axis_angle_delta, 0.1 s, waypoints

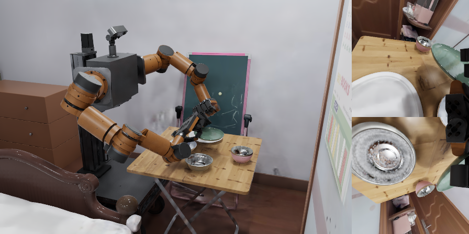R 502 -54 131, 55 37 -75, -52 -55 -65, 0, tips -95 -84 138, -84 -93 128, -43 -76 98, -37 -91 43, -19 -109 35. L 498 65 154, 40 -43 -81, 38 -72 57, 26, tips -97 81 142, -89 106 146, -64 120 141, -37 90 44, -18 109 36. Camera 938 -1678 862, -32 88 -34, 94 34 0

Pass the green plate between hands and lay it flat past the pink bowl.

right position: 0.1 -0.4 0.2; rotation: 0.50 -0.68 0.53 0.1; gripper: 0.1; thumb: 0.0 0.0 0.0; index: 0.0 0.0 0.0; middle: 0.0 0.0 -0.1; ring: 0.0 0.0 -0.1; little: 0.0 0.0 -0.1
left position: -0.2 0.5 1.2; rotation: -0.83 -0.55 0.11 0.2; gripper: 4.0; thumb: 0.0 -0.2 0.2; index: -0.7 0.9 0.4; middle: -0.7 1.1 0.5; ring: 0.0 0.0 0.0; little: -0.1 0.0 -0.1
